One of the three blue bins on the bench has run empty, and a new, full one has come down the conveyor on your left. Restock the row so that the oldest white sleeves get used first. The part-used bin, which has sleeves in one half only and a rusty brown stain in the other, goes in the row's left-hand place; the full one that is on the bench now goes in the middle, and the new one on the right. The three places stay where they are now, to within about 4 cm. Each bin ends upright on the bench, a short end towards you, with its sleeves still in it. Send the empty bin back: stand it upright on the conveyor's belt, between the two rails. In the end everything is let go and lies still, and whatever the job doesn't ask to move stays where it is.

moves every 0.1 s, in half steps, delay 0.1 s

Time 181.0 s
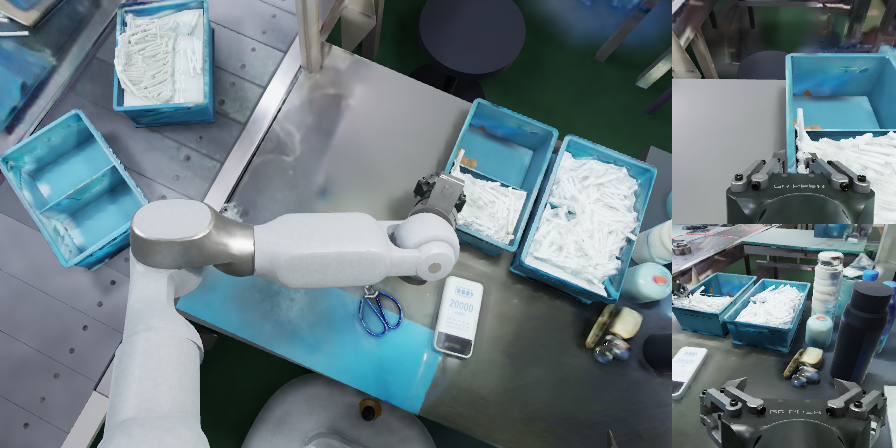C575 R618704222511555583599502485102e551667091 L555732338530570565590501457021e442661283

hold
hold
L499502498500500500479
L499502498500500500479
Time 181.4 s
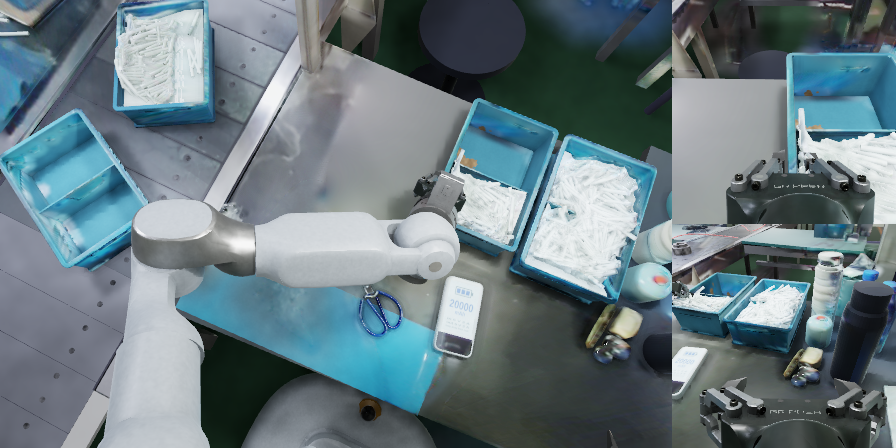C575 R618704222511555583599502485102e551667091 L555732339530570565590501457017e443661283

L500500500500500500488
hold
hold
hold
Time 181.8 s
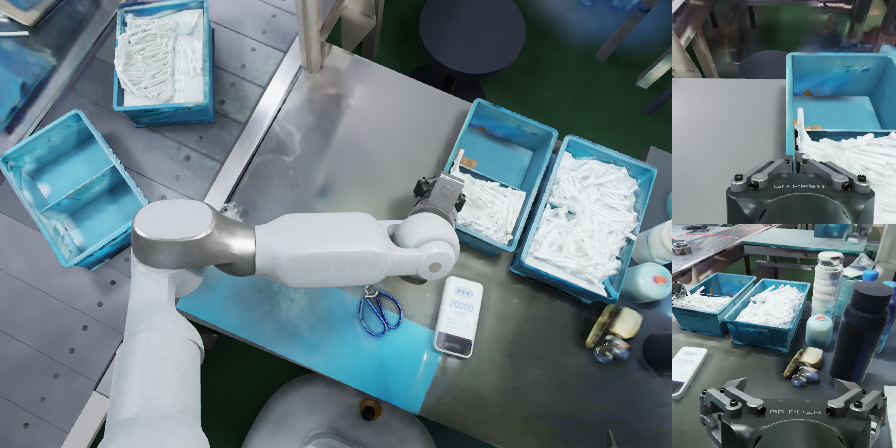C575 R618704222511555583599502485102e551667091 L555732338530570565590501457004e442661283

L494486502
L489472505
L461466521
L440464538
L410468560
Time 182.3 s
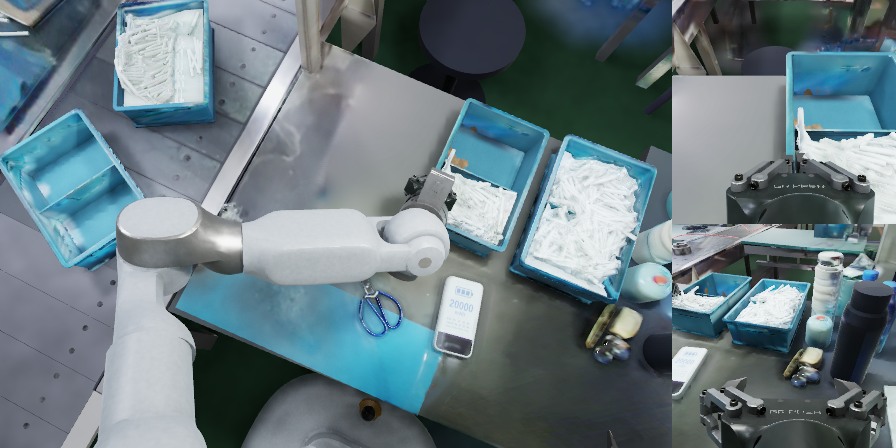C575 R618704222511555583599502485102e551667091 L547731340529572563590502457004e436658283

L399472564e406476472
L397478561e412480467
L408482554
L434480543
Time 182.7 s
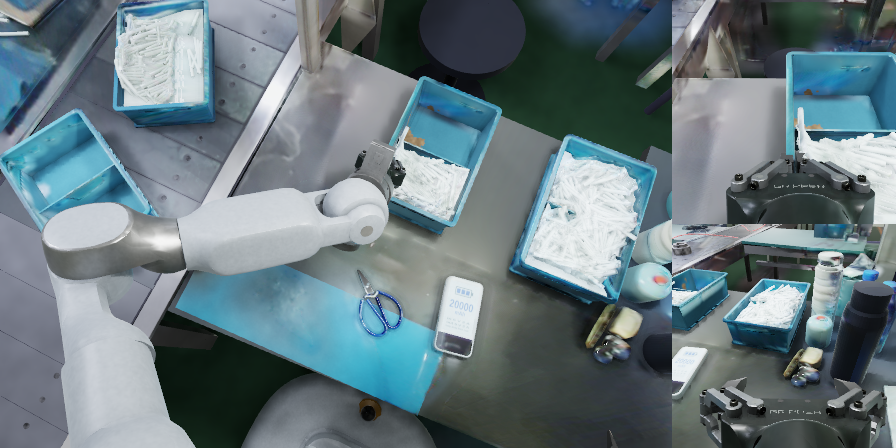C575 R618704222511555583599502485102e551667091 L525730351528572563590502457004e419652278

L447480540
L468484531
L476488525
L485492521
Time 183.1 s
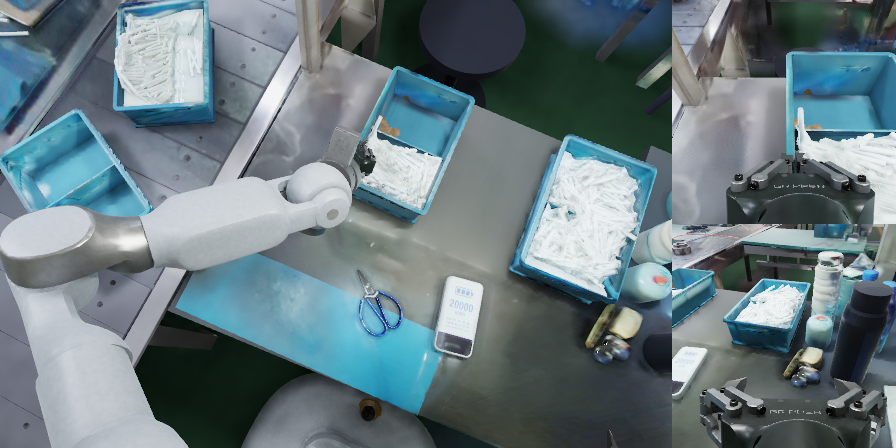C575 R618704222511555583599502485102e551667091 L514730356529572563590502457004e411648275

L487496521
L494502518e497510493
L501506513e502516495
L504502509
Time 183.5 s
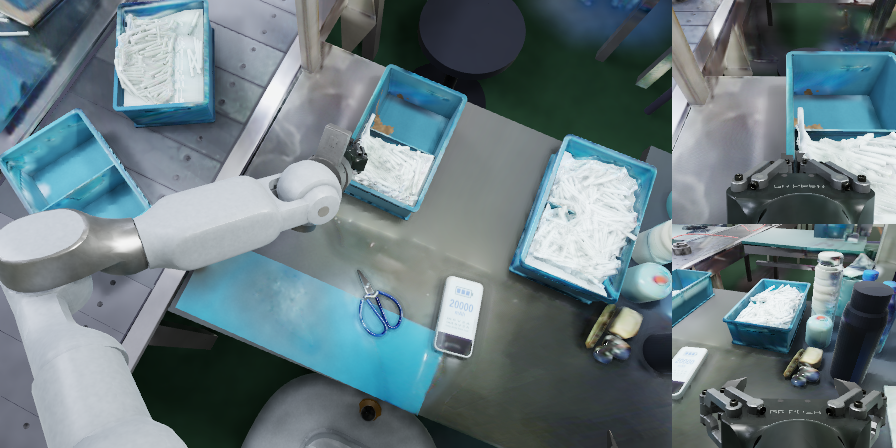C575 R618704222511555583599502485102e551667091 L511732358530571564590501457004e410648274

L502498506
L502500504
L502500504
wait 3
L499498503500500500519
L499498503500500500519
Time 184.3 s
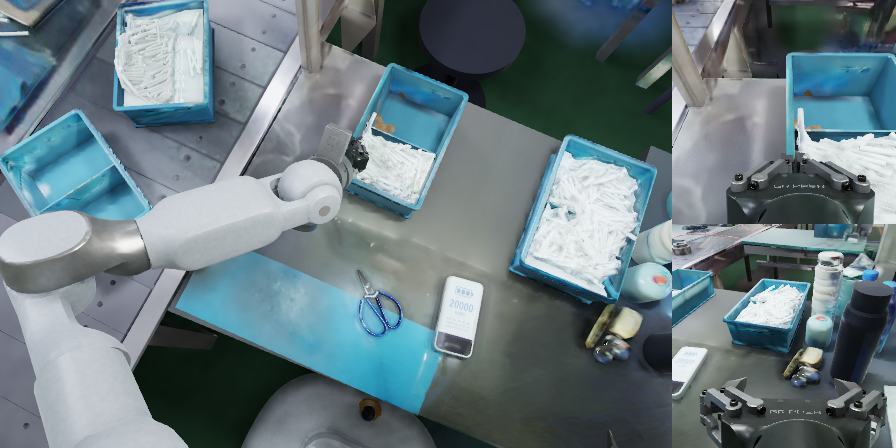C575 R618704222511555583599502485102e551667091 L512732359530570564590501457005e410649274

L500498500500502500515
L500498500500502500505
hold
hold
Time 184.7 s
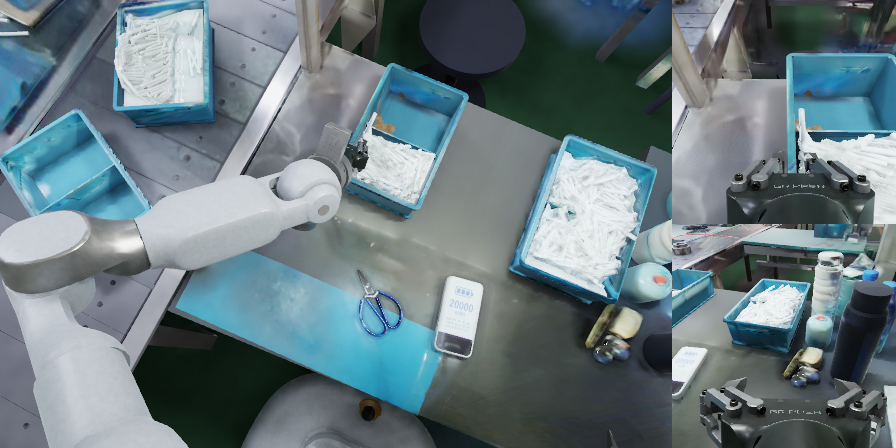C575 R618704222511555583599502485102e551667091 L511732359530570564590501457022e410649273

hold
L498482496
L497464493
L501434487
L504416479
L533418464
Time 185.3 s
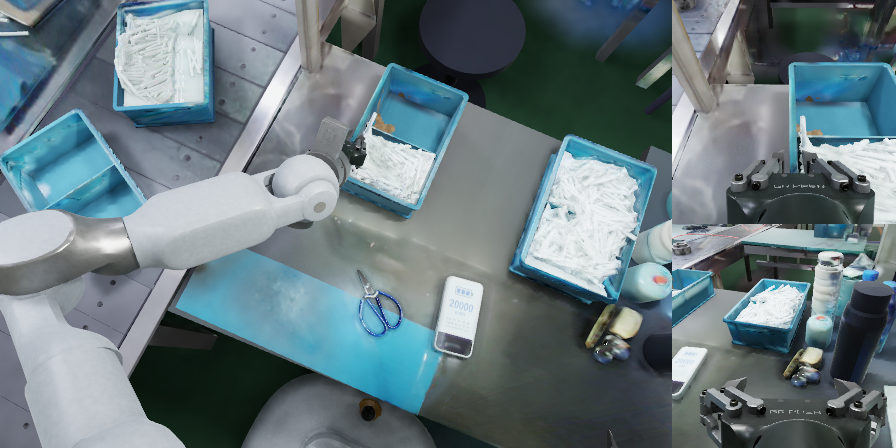C575 R618704222511555583599502485102e551667091 L510723357529571564590501457022e408646273

L558434452
L595460432
L612472427
L624488419e591568525
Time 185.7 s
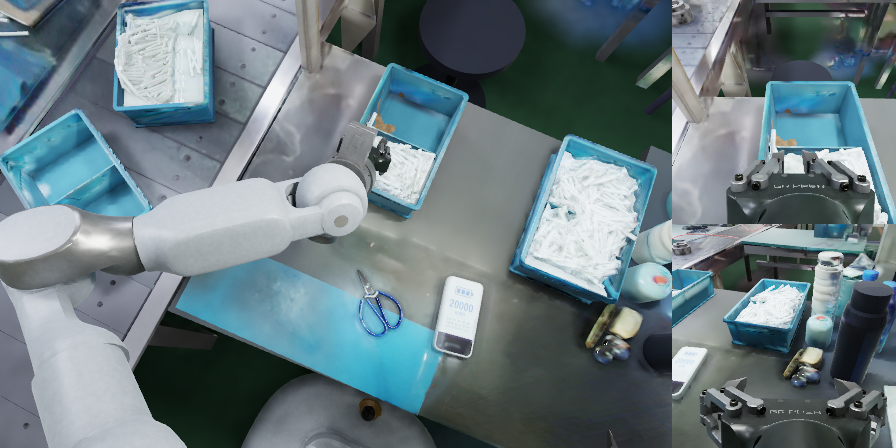C575 R618704222511555583599502485102e551667091 L522711348529570565591502458022e413648276

L623496422e602572520
L623502420
L620500424
L619502426
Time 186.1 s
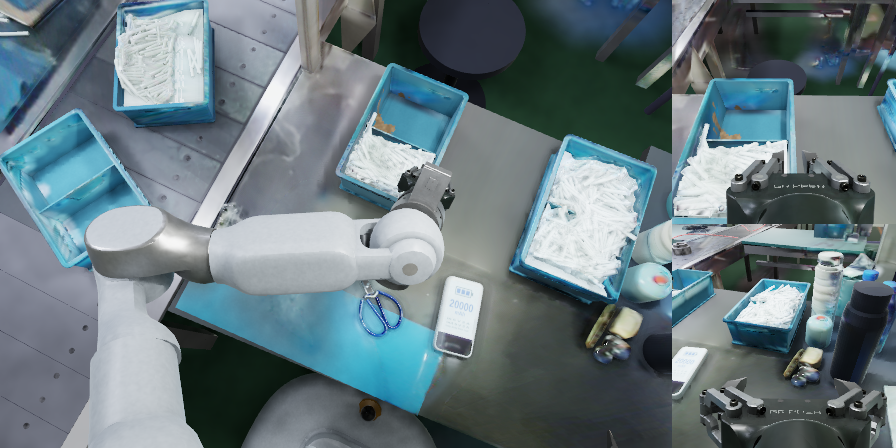C575 R618704222511555583599502485102e551667091 L548710331530570564590501457022e434660280

L618502429
L618502429
L616504431e631536477
L607512440e620530471
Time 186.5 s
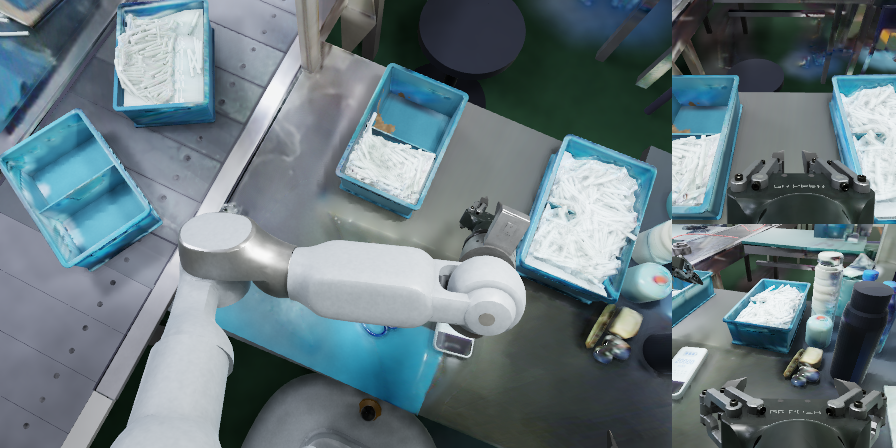C575 R618704222511555583599502485102e551667091 L573710316531570564590501456022e459668280

L593522448
L568534471
L551542487
L524542505
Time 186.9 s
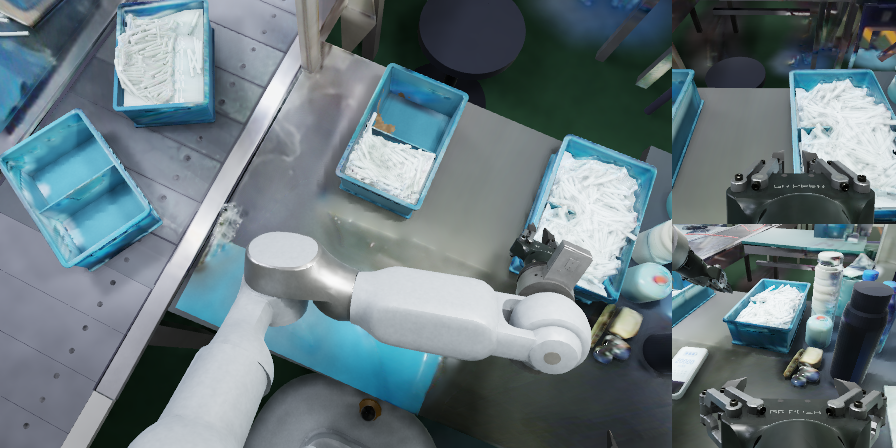C575 R618704222511555583599502485102e551667091 L591714307531570564590500456022e478672275

L508538508e510492504
L499522509e503490507
L500506504
hold
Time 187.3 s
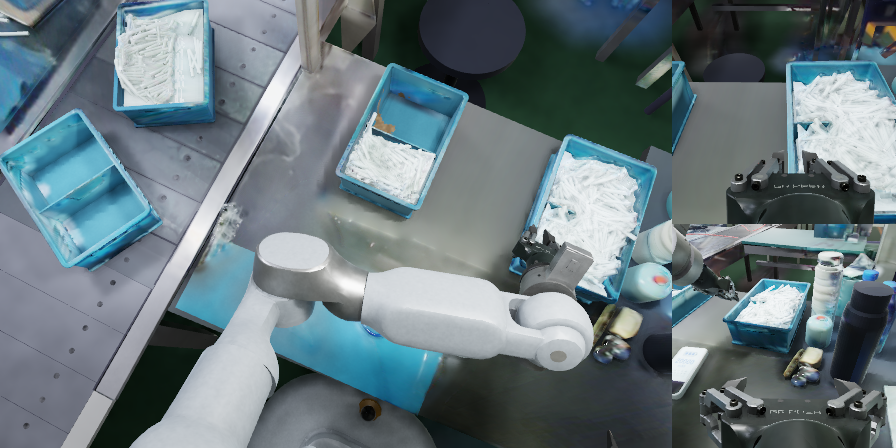C575 R618704222511555583599502485102e551667091 L593720308530570564590501456022e481671275

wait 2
L506510508498498501500
L510520519
L510526528
L506526530
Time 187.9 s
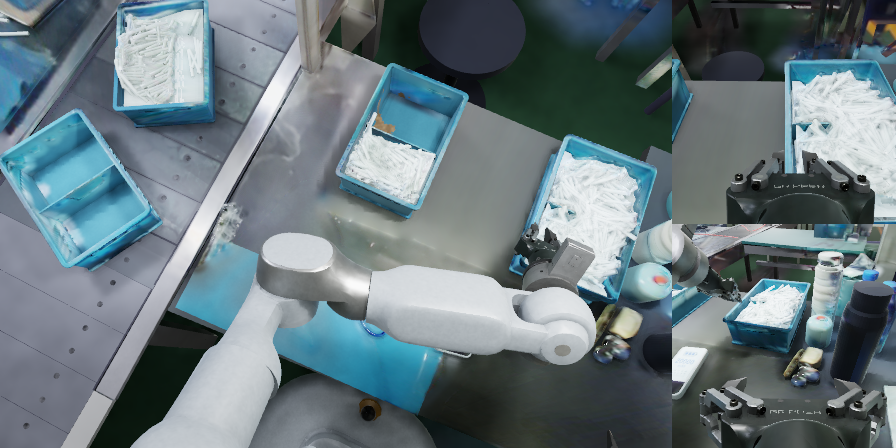C575 R618704222511555583599502485102e551667091 L595722310530571564590500457022e482671275

L507526527
L508526525e508486510
L508526525e510484509
L508524525
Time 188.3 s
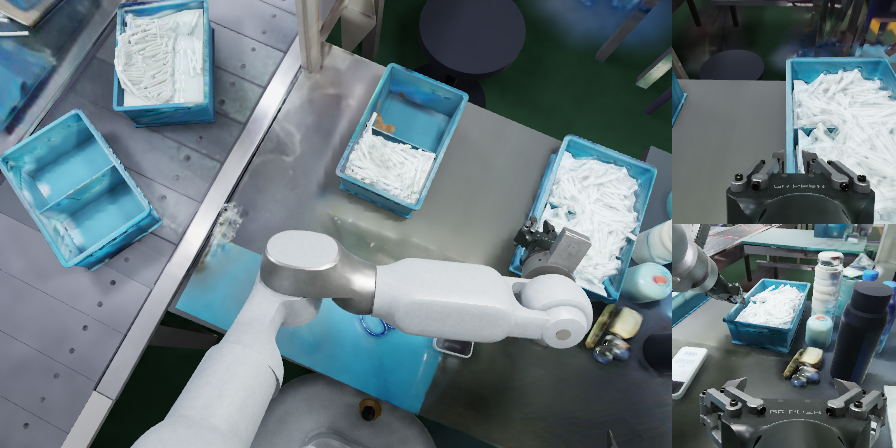C575 R618704222511555583599502485102e551667091 L597727315530571564590500457022e484670275

L507526523
L508526525
L507522523
L504520520
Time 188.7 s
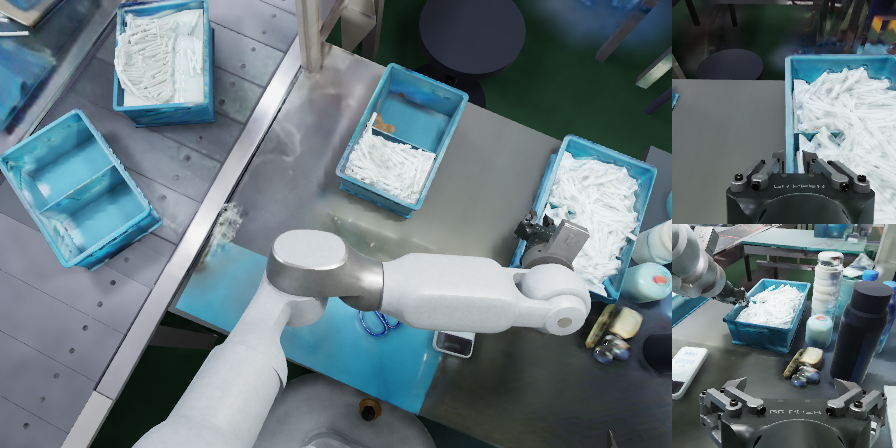C575 R618704222511555583599502485102e551667091 L599732319530571564590501457022e486669275

L503512512
L500504504
hold
hold
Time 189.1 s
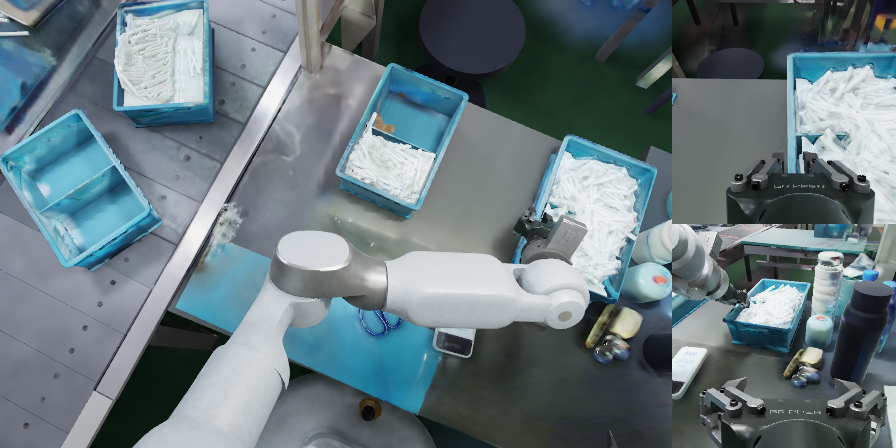C575 R618704222511555583599502485102e551667091 L599734321529571564590501457022e487669275

hold
L500498500502500499478
L500498500500500500478
L499500498500500500487
hold
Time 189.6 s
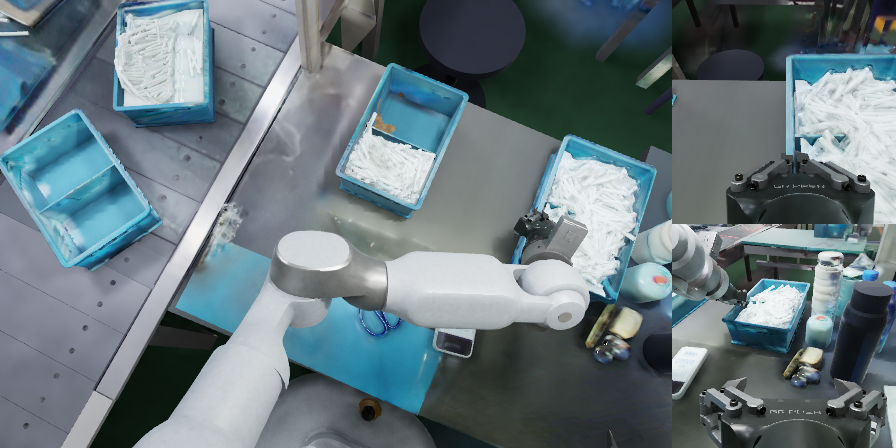C575 R618704222511555583599502485102e551667091 L600734321530571564590501457004e487669275

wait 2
L494486502
L492472506
L464466522
L440464538
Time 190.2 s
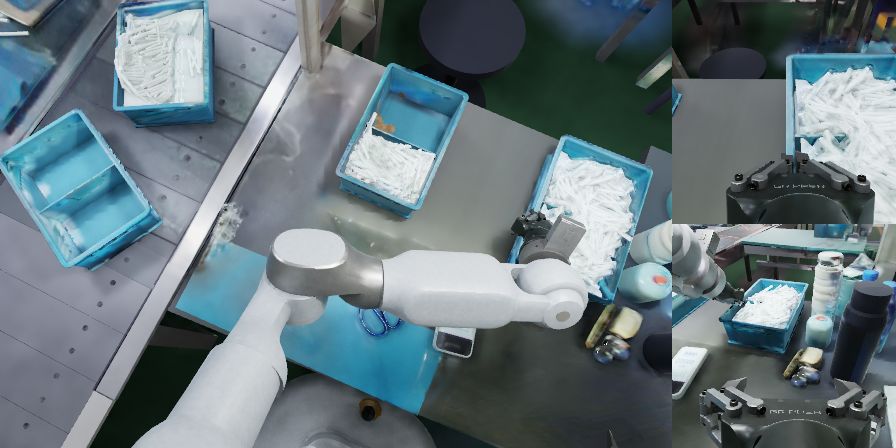C575 R618704222511555583599502485102e551667091 L596733321529572563590502457004e483668276

L409470558
L399476558
L403482552
L413480550e400502499
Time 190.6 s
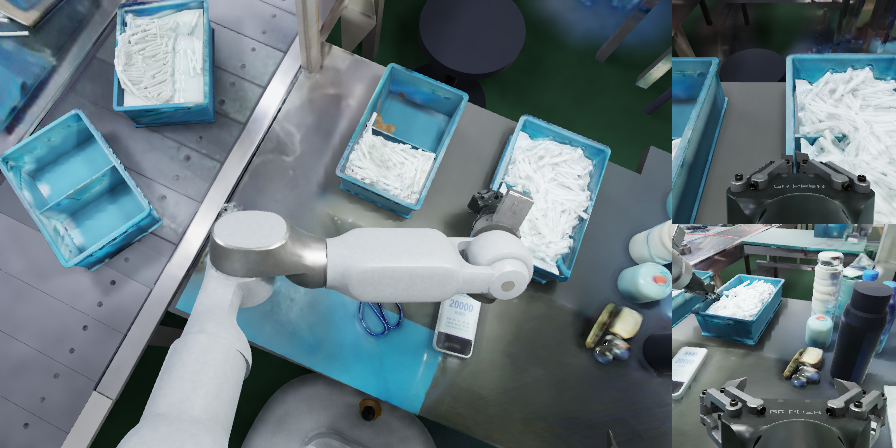C575 R618704222511555583599502485102e551667091 L575731332527572564591503458004e464667281

L436480538502504495497e421506492
L449482533502502495497
L469484524
L483484520
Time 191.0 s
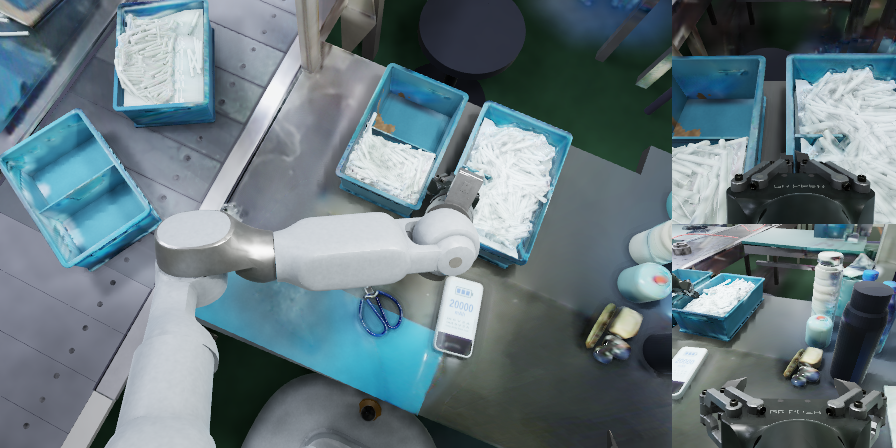C575 R618704222511555583599502485102e551667091 L559732339528572563590502457004e448666281

L490490517
L492494516
L499500513
L504508509
